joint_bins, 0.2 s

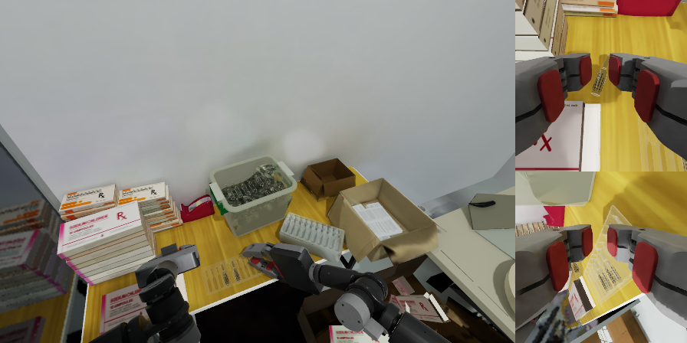R joints -87 104 -131 71 10 -29 -114, 516 21 37, 49 66 -57, -33 -47 -82, 29. L joints -90 -108 147 -80 49 87 -80, 516 267 55, 60 23 -76, 36 -93 0, 28. Torso joints 88. Base. Camera 79 -2 814, 75 0 -66, 1 -100 1

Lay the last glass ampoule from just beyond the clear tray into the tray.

128 128 128 128 128 128 128 73 128 128 128 130 128 126 127 72 128 128 128 128
